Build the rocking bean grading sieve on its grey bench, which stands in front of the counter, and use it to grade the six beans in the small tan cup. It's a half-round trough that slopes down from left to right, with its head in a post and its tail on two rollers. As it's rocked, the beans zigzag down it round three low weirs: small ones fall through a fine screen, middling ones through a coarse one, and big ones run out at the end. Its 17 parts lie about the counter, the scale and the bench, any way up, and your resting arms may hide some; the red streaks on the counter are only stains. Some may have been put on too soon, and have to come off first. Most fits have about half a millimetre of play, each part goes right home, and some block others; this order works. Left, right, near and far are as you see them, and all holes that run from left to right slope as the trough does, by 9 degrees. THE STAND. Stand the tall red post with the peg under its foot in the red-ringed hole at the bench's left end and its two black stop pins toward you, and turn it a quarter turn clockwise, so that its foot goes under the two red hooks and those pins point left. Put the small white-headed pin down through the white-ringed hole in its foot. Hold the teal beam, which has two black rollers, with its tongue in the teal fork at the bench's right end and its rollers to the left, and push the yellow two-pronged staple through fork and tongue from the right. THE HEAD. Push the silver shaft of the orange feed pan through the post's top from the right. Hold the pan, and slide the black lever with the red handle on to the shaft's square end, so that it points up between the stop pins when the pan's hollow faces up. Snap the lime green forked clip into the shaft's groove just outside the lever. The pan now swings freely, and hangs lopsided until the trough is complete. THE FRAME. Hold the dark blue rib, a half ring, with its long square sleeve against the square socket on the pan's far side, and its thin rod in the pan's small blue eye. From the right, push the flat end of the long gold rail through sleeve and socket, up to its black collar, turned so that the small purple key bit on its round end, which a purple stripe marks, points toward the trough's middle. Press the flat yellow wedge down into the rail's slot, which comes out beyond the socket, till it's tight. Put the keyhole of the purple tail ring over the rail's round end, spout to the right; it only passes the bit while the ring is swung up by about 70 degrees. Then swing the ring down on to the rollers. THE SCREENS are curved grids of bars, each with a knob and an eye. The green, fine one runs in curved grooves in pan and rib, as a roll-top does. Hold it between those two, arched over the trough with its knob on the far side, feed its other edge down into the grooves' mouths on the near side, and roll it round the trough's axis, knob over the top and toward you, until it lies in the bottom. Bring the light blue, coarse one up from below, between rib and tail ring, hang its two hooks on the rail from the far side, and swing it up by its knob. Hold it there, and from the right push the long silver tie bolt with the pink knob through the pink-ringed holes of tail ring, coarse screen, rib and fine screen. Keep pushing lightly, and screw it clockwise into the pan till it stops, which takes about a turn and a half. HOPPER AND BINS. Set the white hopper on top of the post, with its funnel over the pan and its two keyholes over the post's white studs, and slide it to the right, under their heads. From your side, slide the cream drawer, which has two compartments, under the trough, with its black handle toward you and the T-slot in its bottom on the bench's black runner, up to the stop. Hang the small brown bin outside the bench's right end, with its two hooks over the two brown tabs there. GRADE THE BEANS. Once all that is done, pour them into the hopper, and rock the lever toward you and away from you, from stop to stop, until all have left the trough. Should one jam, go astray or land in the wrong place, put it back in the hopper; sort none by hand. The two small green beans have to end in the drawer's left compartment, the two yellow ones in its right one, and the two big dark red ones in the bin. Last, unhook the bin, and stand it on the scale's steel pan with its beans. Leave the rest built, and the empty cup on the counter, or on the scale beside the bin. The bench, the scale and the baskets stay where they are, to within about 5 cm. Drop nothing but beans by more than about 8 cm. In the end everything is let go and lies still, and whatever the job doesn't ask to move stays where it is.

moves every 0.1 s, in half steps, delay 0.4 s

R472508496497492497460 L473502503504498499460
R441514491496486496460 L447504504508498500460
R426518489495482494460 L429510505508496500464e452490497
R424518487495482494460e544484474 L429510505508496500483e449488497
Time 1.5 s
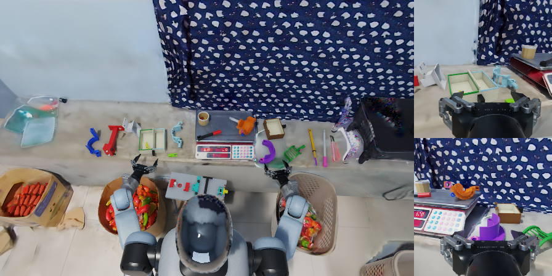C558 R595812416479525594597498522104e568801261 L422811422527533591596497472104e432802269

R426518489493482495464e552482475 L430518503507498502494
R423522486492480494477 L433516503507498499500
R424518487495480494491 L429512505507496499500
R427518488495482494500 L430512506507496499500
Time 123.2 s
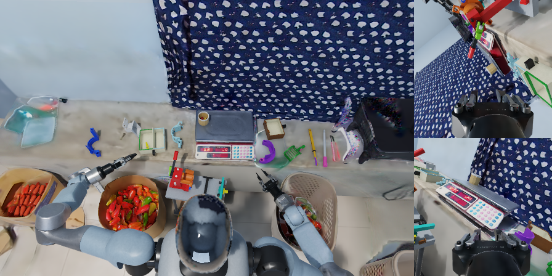C558 R575816403454521586577462551030e624759251 L410786413582495557469580552041e364728307

R573508518493514507500 L477512504488486481500
R573508518494514505500e497508503 L481514503488488481500
R571510517491516505500 L484514503487488482500
R573508518491516505500 L484512503488488481500e498512486
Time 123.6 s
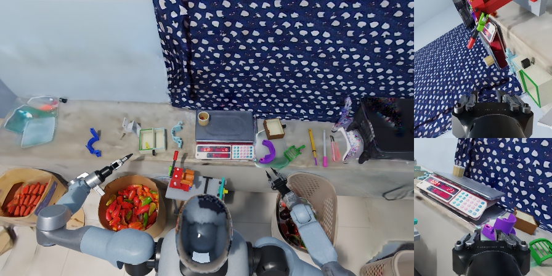C558 R590818406462525589584469545030e624759252 L404788415575490565476588542041e364730307

R570506518493514507500 L482512500488488481500e498512486
R573508518493514507500 L479512503488486481500
R573508518491514505500 L479510503490486482500
R567506518493514504500 L483508502490488482500
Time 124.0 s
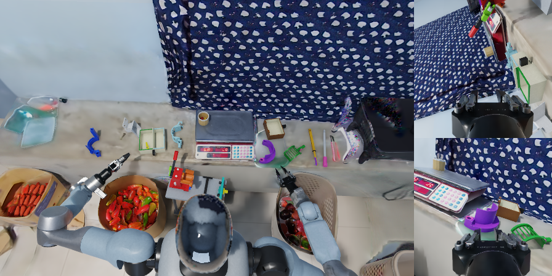C558 R604820410470528591590475537030e624759253 L399790416567486573484594532041e364731306

R543504512496508501500e495514507 L490506501493492490500
R534506508497506503500e494514505 L493506501495494491500
R534506508496508504500 L491504502495494491500
R534504508496508504500 L493504501495494491500
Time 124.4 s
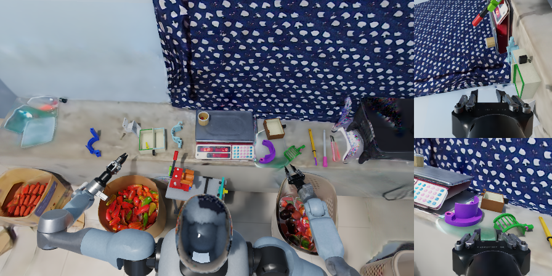C558 R619822413478532592594482529030e625760255 L394792417557484581495597523041e363732304

R528502507497506503500 L493504501496494493500
R524502506 L494504500496496496500
R517502504499504501500 L494502500496498496500
R514504504 L493502501497496494500
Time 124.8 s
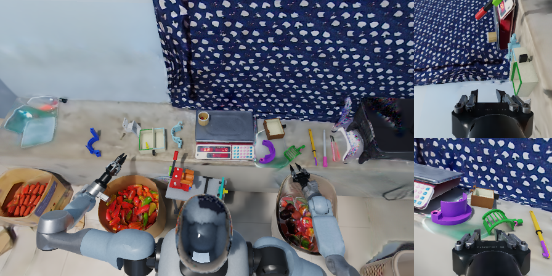C558 R626823415482535592596485524030e624761257 L392793418552484584500598519041e363732303

R514504504499502501500 L494504503e499508490
R513506502496504501500 L499504501497498497500e499508490
R511508501 L496500501499496496500
R504502502
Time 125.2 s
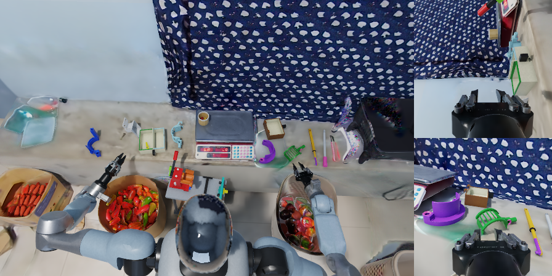C558 R631823416484536592597486522030e625762259 L390794418549484586504599516041e363732303

hold
R497504497
R496504498
R496504498
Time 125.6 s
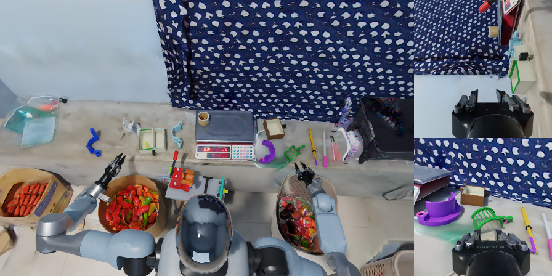C558 R634823417486537592597487520030e625762259 L390795418547484587506599515041e363733302

R499504499
hold
hold
R528504507497506503500 L491504502495496491500
R559506515493512507500 L483508505490490482500
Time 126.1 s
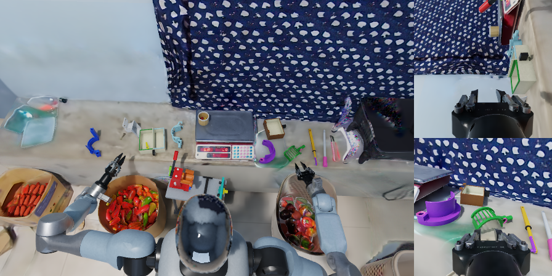C558 R634823417486537592597487520030e625762260 L389795418546484587506599515041e363733301

R574504520493516507500 L481512503487488482500
R575504521494516505500 L483512502487488482500
R574506520493514507500 L482510500488486481500
R573506518493514507500 L484512501488488481500
R575504518493516507500 L484512501488488481500
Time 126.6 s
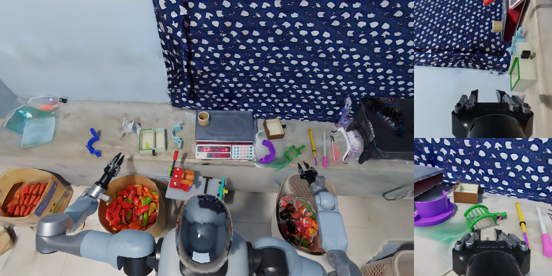C558 R641825418490540591598491515030e625762262 L386796419540485590513599511041e363733301

R575506518493516507500 L483510502490488482500
R574504520494514505500 L486510502488488484500
R543502512496508504500 L479512503486486478500
R517502504e495510510 L474512504483482472500
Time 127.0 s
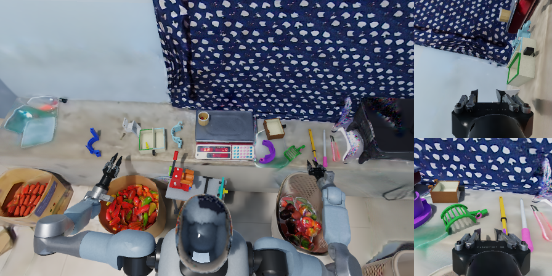C558 R655826421497545589600496505030e626763269 L382798419529488595526596505041e362732300

Re493510501 L474514504483482472500
L477512504483482472500
R504494502 L476512506483482472500
R501496501 L477508507486482472500
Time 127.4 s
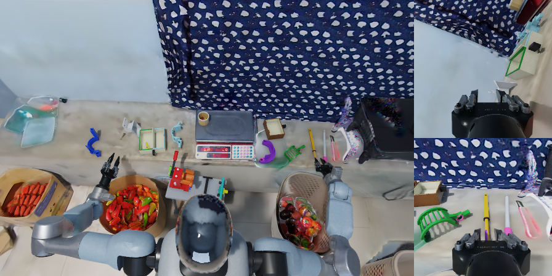C558 R666827424502548587600499498030e626764276 L376801420516494599540591499041e362730298

L477508507486482472500
L476510506483482472500
L474508507484482474500
L475506509486480472500
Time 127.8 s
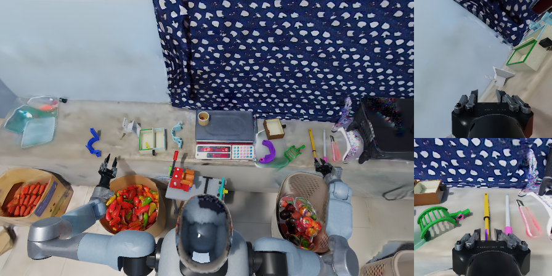C558 R666828424502549587600499498030e625765276 L369806421501505600559581495041e361727296

L475508509485482471500
L475506509484482474500
L471506510486480475500
L477506510486482472500
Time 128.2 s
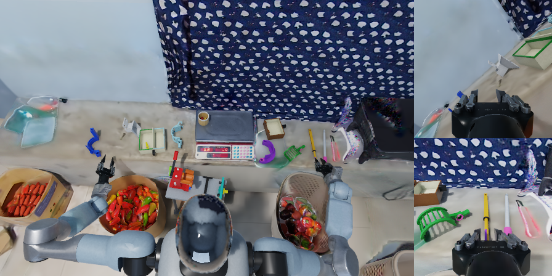C558 R666827424502549587600499498030e625765276 L363810421488518598575566497041e360724294

L475506509486482472500
L471504510484480474500
L472506511484482474500
L471502513486482472500
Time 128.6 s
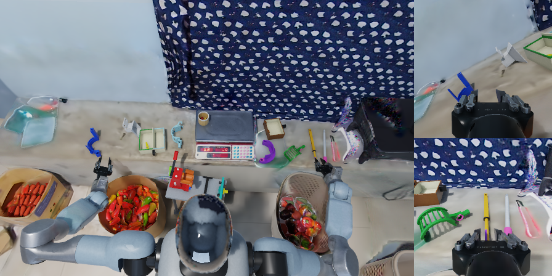C558 R666827424502548587600499498030e625765276 L357814422479534592587549501041e360722292

L465504509486480472500
L465504512486480475500
L477498510494488487500
L482496510495490488500
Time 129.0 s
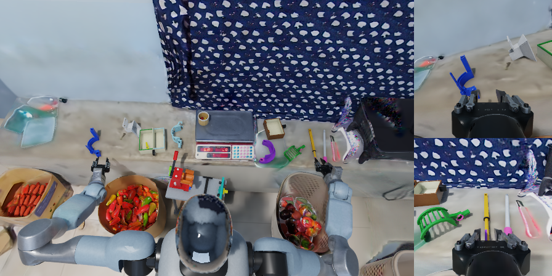C558 R666827424502548587600499498030e625765276 L351818422476552582595528511041e360721291

L483508505490488482500
L478500512491488484500
L487498509498494491500
L488498508499494493500
